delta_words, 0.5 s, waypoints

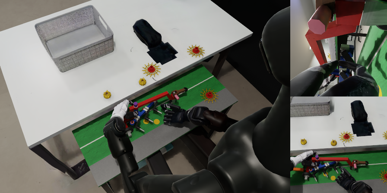R 77 931 557, -86 -12 50, -7 99 11, 0, tips 0 96 164, -1 122 179, -14 93 121, -32 100 124, -51 106 119. L -42 912 519, 67 70 24, -33 -1 94, 19, tips -3 103 162, -4 147 168, 12 111 112, 28 109 113, 48 110 110. Camera 882, 0 84 55, 100 0 0

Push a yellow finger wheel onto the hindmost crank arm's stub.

R right 79 up 32 near 12 tipaway 29 ccw 6 tipright 5 open 2t500499501i500502501 L close 19t500500500i500499500m500500500r500500500l500500500
